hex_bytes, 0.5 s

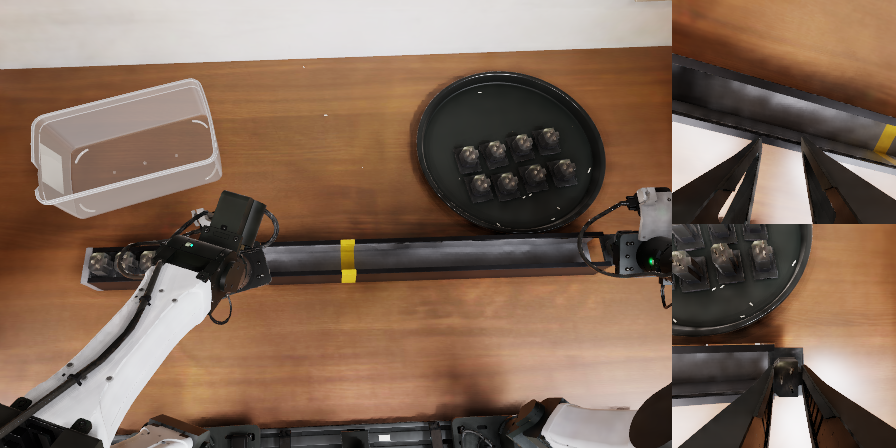R 469 711 240, 7 87 48, 100 -8 1, 30. L -163 720 196, -7 97 25, 95 -1 31, 39. Camera 792, -1 93 36, 100 1 0

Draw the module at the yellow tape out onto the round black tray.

9BF9B689087D7BE8A4B748E487A6F376C8D77D9962
